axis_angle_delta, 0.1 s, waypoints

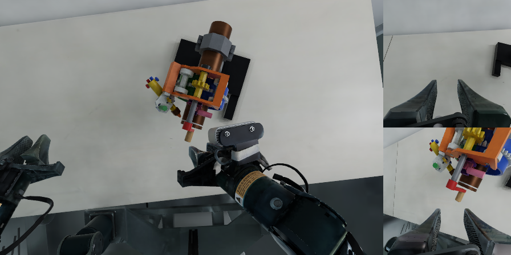R 257 -33 299, 35 46 -82, 10 -88 -46, 37. L 291 316 292, 74 3 -67, 4 -100 -1, 34. Camera 296 -17 696, 2 1 -100, -5 -100 -1

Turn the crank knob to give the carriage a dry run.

right position: -0.3 -0.1 0.0; rotation: -0.45 -0.58 0.68 19.9; gripper: 3.6
left position: 0.0 0.0 0.0; rotation: -0.50 -0.78 -0.37 0.6; gripper: 3.4
